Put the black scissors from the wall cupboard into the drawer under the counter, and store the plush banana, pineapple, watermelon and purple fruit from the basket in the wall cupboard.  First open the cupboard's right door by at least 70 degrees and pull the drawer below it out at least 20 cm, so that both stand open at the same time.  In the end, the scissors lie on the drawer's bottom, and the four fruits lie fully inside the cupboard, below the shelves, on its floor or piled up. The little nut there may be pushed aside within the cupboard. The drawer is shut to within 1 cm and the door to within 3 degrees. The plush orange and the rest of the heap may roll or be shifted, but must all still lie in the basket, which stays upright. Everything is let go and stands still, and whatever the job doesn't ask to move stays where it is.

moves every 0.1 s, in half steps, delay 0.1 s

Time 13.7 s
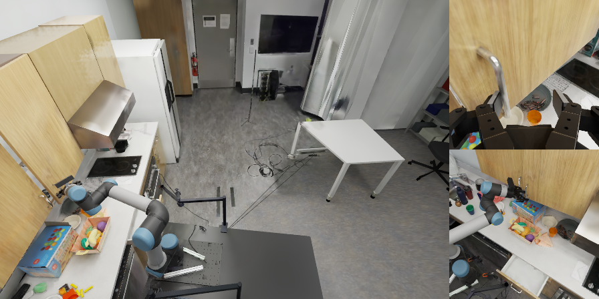C540 R256760469429547552559500581060

R627500555500492500500
R633502570500482500500
R628502580500472500500
R621502589500464500500
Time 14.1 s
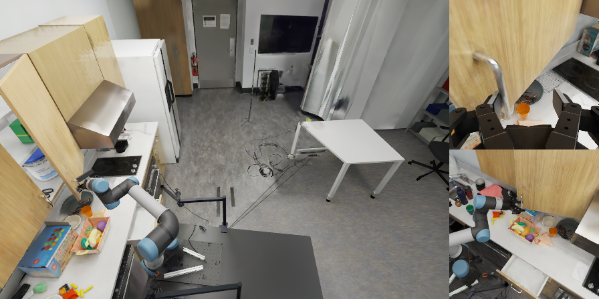C540 R279760479424547546552500586060

R615502597500462500500
R607502606500462500500
R602502612500462500500
R590498618500462500500
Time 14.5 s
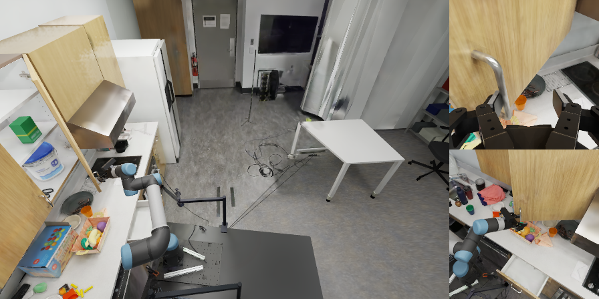C540 R300760497416547525529500596060

R585498624502462501500
R571498629502462501500
R564500631502462501500
R550500627500464500500
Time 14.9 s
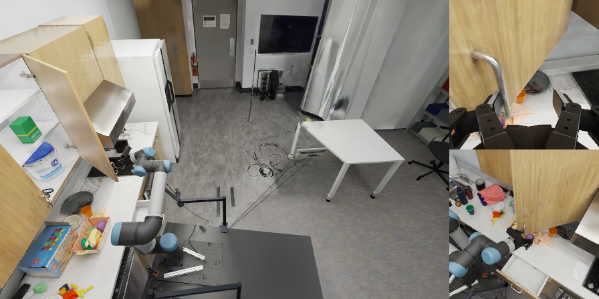C540 R315760520412547504505500600060

R544500622500468500500
R531502609500472500500
R524502601502474501500
R515502584500478500500
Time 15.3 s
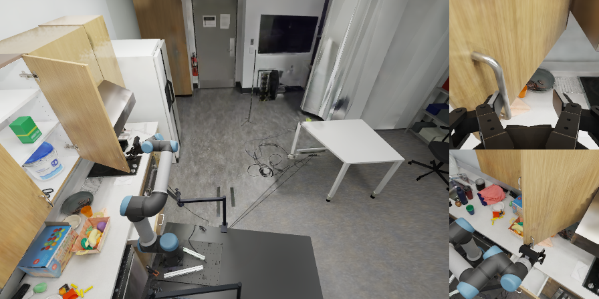C540 R322760541413547486484500599060

R513502574500482500500
R509504556500486500500
R505504548500488500500
R503502525500494500500
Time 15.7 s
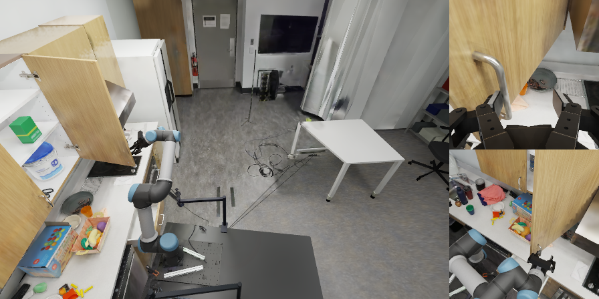C540 R324760553415547476473500596060

R501502511
hold
hold
hold
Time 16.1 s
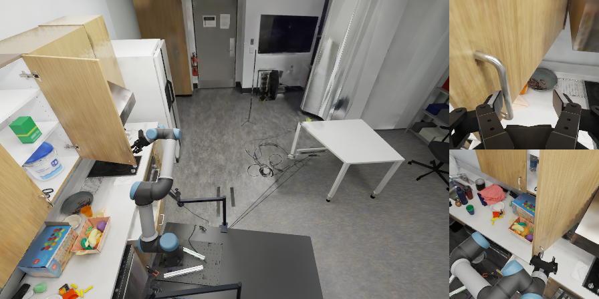C540 R324760556415547475471500596060

hold
R535488505501510496500
R567476510502518491500
R597464493501544486500
R602458471501562483500
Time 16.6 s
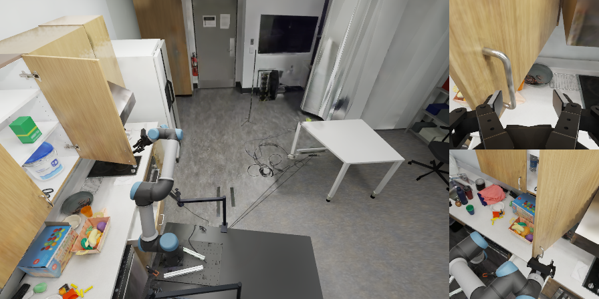C540 R332757557415550482479500598060

R582454417501572483500
R555454383500566484500
R506464354499550489478
R478470352499538492478
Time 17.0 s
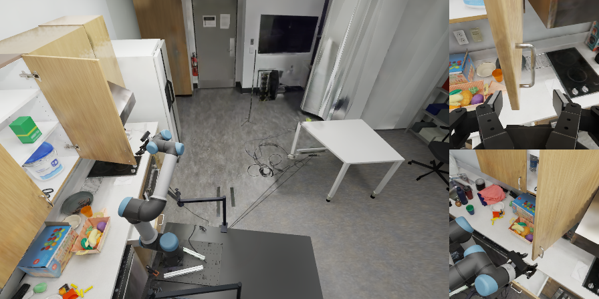C540 R345750542421559516520500598059

R424482368500514497479
R392490388499500502494
R359498413499486504500
R355502422501482506500
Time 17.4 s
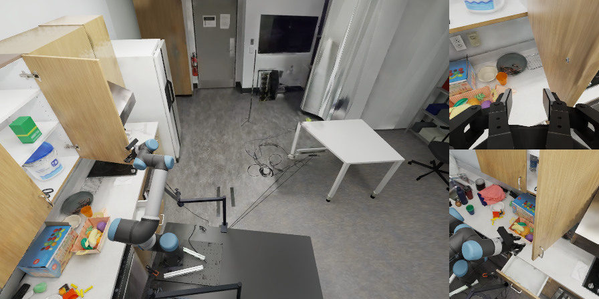C540 R331747519423560523529500596038

R350504429501480506500
R351504430499480507500
R348506430499480507500
R350506431499478507500
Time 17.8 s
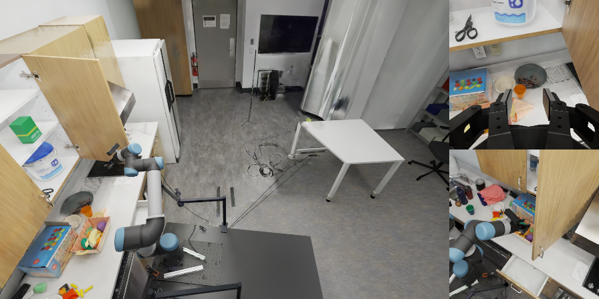C540 R303747505419556514517500599038

R348508430501478506500
R350506431501478506500
R350506431501480506500
R350504431499480507500
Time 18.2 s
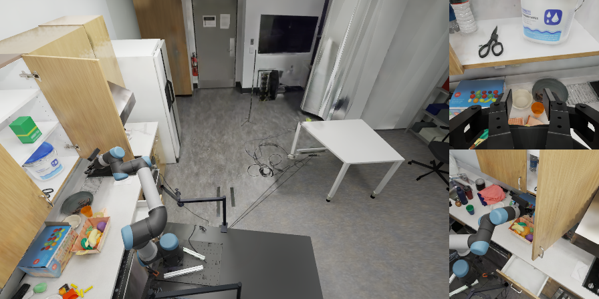C540 R276748493415553502503500600038

R375504441499482504500
R401502454499486504500
R449500477500492503500
R478500490
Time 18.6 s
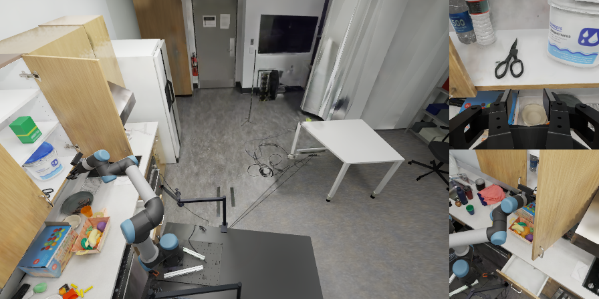C540 R254748483414550493492500600038

hold
hold
hold
R463520486502496488500
R427540470503492477500
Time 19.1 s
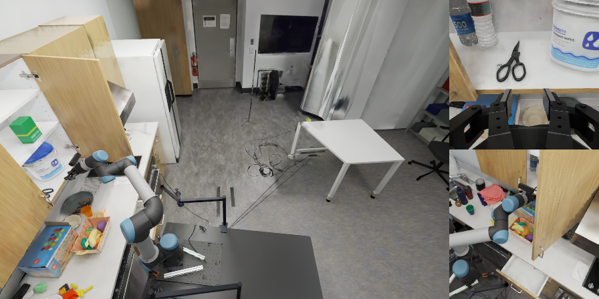C540 R252749482414550492491500600038

R393560455505488465500
R386564450506488464500
R395560455505488468500
R410552462504490473500
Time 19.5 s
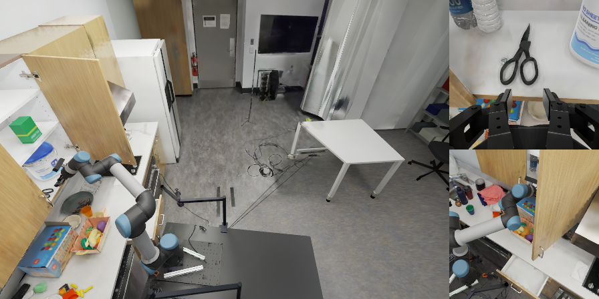C540 R234759474426567489484499599038

R449530480501494486500
R479512491501498493500
hold
hold
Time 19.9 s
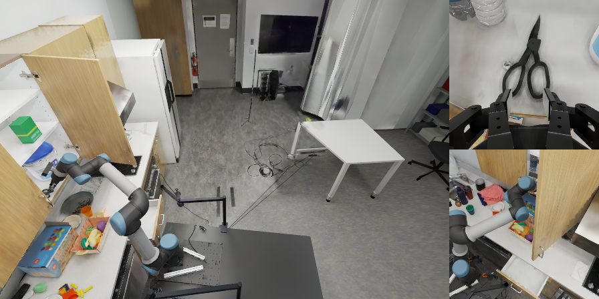C540 R226764471433573487481500598038

hold
hold
R471508492
R441514484
R433520482
